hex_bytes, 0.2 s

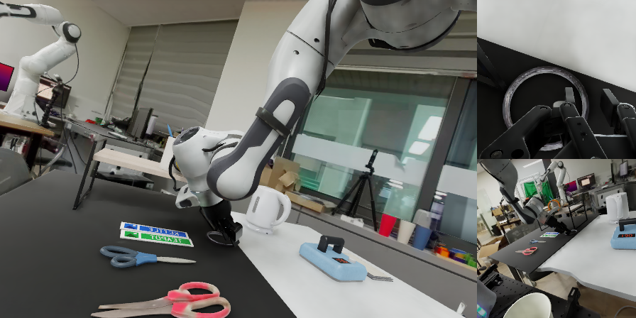R 51 229 682, 51 71 49, 70 0 -72, 34. Camera 264, 0 0 100, 95 -30 0

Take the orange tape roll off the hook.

8EB7D76B383D7A68B09FB
